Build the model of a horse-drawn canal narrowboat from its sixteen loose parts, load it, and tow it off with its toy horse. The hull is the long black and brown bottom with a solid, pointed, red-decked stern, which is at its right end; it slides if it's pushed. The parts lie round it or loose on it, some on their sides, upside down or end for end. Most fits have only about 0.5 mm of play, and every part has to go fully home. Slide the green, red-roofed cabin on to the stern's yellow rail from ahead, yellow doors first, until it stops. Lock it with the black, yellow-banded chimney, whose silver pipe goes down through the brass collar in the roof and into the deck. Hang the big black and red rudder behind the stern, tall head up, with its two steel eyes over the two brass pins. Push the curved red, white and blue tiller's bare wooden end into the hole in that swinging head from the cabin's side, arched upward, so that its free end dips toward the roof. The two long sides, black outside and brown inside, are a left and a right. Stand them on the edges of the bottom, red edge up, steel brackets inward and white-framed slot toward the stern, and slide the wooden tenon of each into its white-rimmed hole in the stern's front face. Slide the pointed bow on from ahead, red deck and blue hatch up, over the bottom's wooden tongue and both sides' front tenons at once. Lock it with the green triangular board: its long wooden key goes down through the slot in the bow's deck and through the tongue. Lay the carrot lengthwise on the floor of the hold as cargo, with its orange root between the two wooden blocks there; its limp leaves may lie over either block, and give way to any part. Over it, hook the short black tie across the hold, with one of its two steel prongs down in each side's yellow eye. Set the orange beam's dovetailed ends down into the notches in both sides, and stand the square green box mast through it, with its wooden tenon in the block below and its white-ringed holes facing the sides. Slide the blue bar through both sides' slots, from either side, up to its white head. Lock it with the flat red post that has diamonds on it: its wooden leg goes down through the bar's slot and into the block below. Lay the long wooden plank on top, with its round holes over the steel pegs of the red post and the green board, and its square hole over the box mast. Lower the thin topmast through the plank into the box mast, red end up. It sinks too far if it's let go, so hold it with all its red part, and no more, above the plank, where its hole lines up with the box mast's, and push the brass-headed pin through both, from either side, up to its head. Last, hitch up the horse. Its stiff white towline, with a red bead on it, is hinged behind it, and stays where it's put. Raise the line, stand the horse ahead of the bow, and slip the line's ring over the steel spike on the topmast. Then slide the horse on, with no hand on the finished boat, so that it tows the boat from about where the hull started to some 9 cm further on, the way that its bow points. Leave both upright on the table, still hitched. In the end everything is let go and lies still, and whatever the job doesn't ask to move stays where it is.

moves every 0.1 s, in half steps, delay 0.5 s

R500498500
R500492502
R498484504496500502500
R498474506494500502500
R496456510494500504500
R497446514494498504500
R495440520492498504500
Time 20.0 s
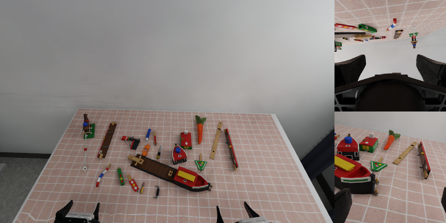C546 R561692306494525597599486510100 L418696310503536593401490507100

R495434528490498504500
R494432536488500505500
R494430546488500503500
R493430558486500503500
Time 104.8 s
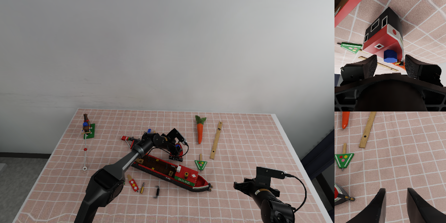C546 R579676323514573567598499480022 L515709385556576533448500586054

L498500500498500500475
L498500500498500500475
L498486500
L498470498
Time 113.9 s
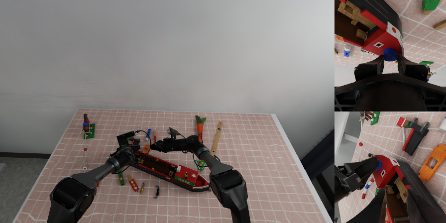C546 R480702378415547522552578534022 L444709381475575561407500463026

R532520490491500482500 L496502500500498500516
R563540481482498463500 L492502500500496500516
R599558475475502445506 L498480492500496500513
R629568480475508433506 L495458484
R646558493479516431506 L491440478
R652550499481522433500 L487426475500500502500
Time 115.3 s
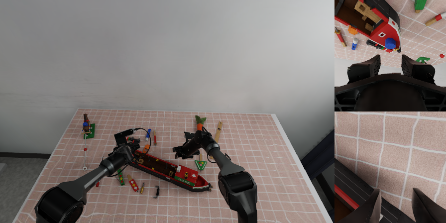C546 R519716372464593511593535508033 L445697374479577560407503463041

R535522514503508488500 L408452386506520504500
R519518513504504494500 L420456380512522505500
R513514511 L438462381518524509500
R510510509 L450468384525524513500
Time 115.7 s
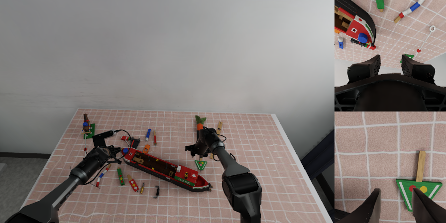C546 R541715373494599515599507492033 L426687361481581556406502466041

R510510509 L468482427519516511500
R510510509 L482490467510508509500
R510508507 L490496491504502506500
R506506504 L486498497502500506500
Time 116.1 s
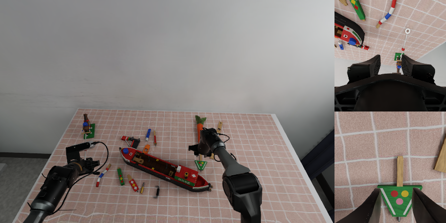C546 R545716374501599516599501488033 L412679341488579561403504476041

R504504502 L486498497502498506500
L486498497
L490498496
L490500498
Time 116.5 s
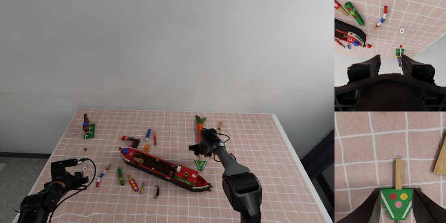C546 R546717375502599517599501488033 L409676330492573568401503486041

L494500500
hold
hold
hold
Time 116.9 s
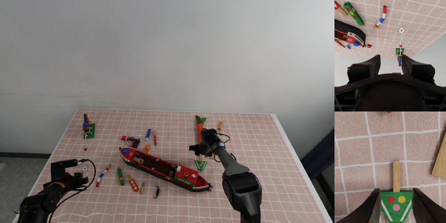C546 R547718376502598517599500487033 L409676330492573568401502486041

hold
hold
R502524504
R504550508
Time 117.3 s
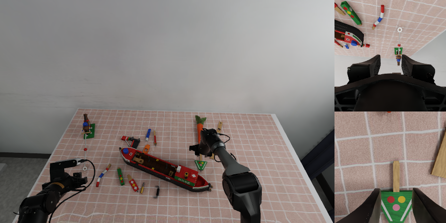C546 R547718376502598517599500487033 L408676330490572569401501485041

R504558508
R502552506
R500532506
R500518506
R500508504
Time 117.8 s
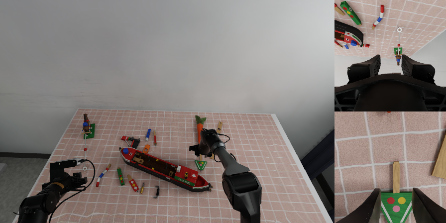C546 R547720376502598517599500487033 L407676330490572569401500485041

R500506502
R500506500
R500506500
R500506500
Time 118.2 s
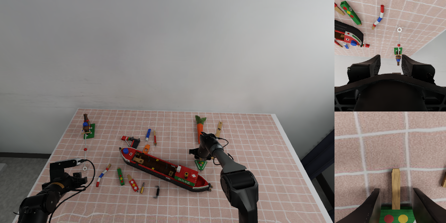C546 R547728376502599517599500487033 L407676330490572569401501485041

R500506500
R500506500
R500506500
R500506500500500498467
R500504500500500498467
R498504498498500500483
R500504494496500500493
R500504494496500498493
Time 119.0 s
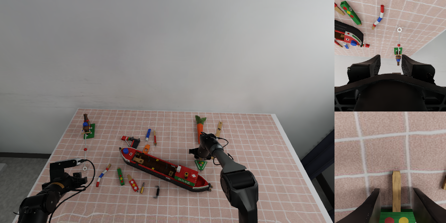C546 R547728377502598518599500487033 L407676330490572569401501485041

R500504494498500498493
R498486494
R498468494498500500493
R498450494
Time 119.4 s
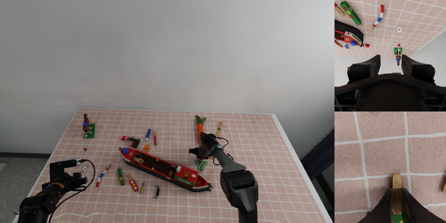C546 R548728378502598519599500487008 L407676330490572569401501485041

R498430498
R494434506
R493444510508500504493
R493456512508498504493
R493462510508498504493
R493464510508498504493
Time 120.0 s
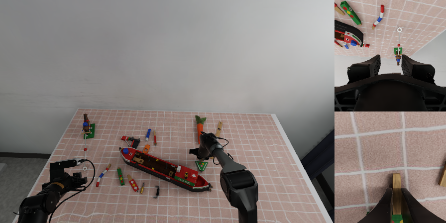C546 R548727376504599514599498486008 L407676330490572569401501485041

R493466510508498504493
R492470508506498504493
R494480504
R496490502
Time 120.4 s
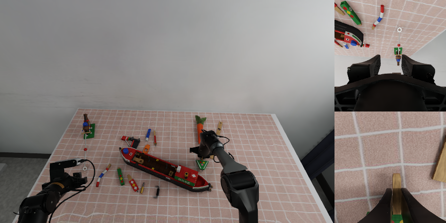C546 R548724376504599514599498486008 L407676330490572569401501485041

hold
hold
hold
hold
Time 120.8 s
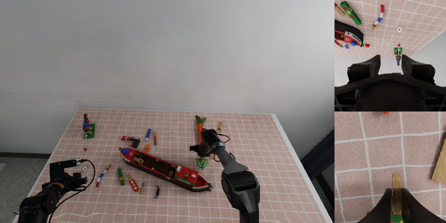C546 R548720377503599516599500487008 L407676330490572569401501485041

R490472500502502504493
R480442501502504508493
R448430507509510520493
R420430508512516531493
R390436507512524545493
R374438504511528554493
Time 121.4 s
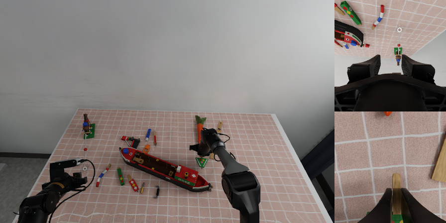C546 R547719377502599517599500487008 L407676330490572569401501485041

R364432501509532560493
R360424497505532564493
R359420487497534568493
R361418481491534571493
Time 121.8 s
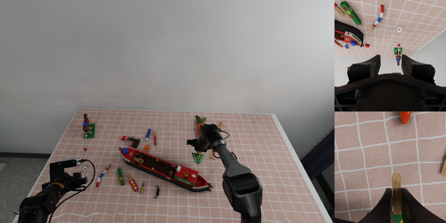C546 R539708378492597521598512482008 L407676330490572569401501485041

R364420471484536573493
R368422462476538573493
R378428456465538572493
R388434453459536570493
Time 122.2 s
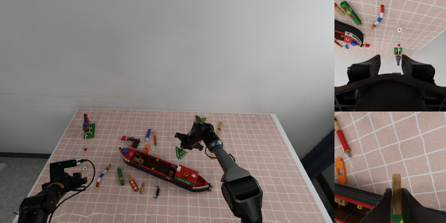C546 R517697377466590528585542467008 L407676330490572569401501485041

R401444451453536566493 L531484522502508496496
R411452450447536563493 L562466545504516490500
R426464454443536557493 L599448561505524486493
R436472455441534553493 L619446564505528482495
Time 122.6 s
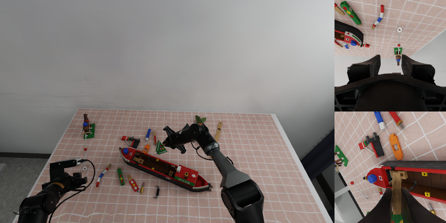C546 R494684372439574530554566448008 L407676330490572569401501485041

R448486463442532545493 L635450555501528480493
R458496466444530539493 L640454547499528480495
R473528477455524526493 L646458535497528480495
R483554487465518518493 L647462525497528482500
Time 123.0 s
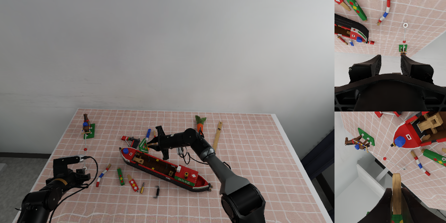C546 R477674363421556527518562424008 L414671334496570571400504491036

R492546496480510509493 L637466511497524484500
R498530502490506504493 L624474504495520486500
R500520504 L578488498496512492500
R500516502 L538498496496506496500
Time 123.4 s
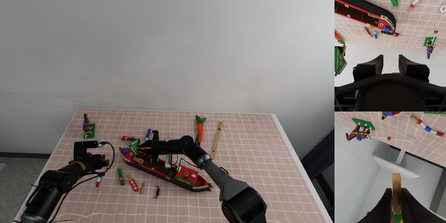C546 R468671356414544526492538408008 L436663344516568571401515508028

R500516502 L512504497
R502518502 L504502498
R500516502 L504502498
R500510500 L502502498
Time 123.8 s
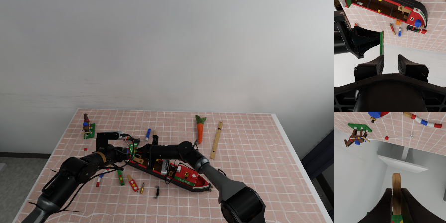C546 R467675355413541526484528405008 L458657347532566568405524521027

R500506500 L502504498
L502504498
hold
hold
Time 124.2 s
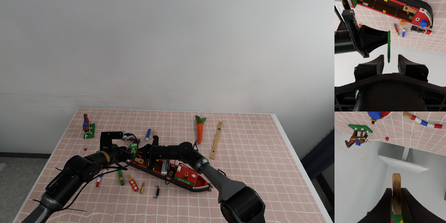C546 R467676356413541527483527405008 L460657347533566567406525522027

hold
hold
L507510512500500500495
L511520521500502500495
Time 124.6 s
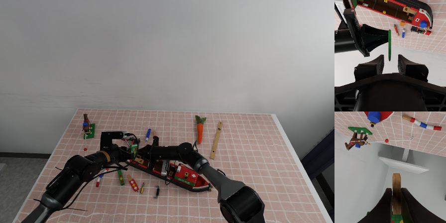C546 R467677356413541527483526405008 L460657347533567567406525522027

L513524527
L511518527
L507516522
L505514518
L505512516
L503514516
L501512512
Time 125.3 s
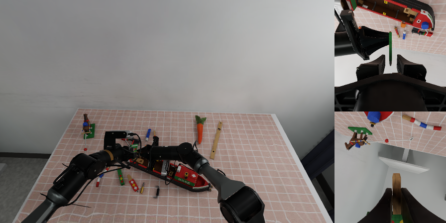C546 R467677356413541527483526405008 L462660350533568565406524523022

L501512512
L503512512
L500510508
L498508506
